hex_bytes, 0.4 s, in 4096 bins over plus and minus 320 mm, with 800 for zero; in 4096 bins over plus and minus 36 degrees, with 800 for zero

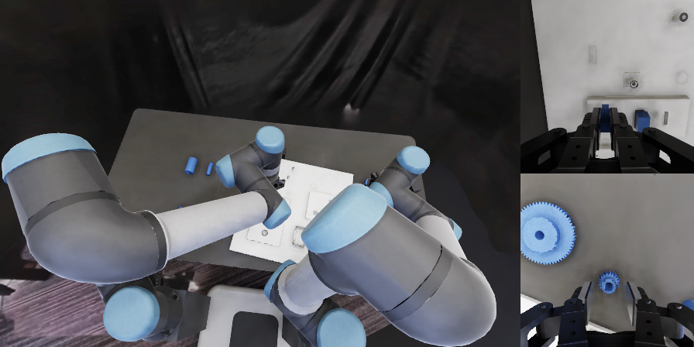R 407 900 344, 0 100 0, 20 0 -98, 31. L 32 888 373, -2 100 -7, 97 0 -23, 9. Camera 951, 2 90 44, 100 -2 0

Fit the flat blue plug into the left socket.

800800800800800800A3D8147F98007F27E2802FF5
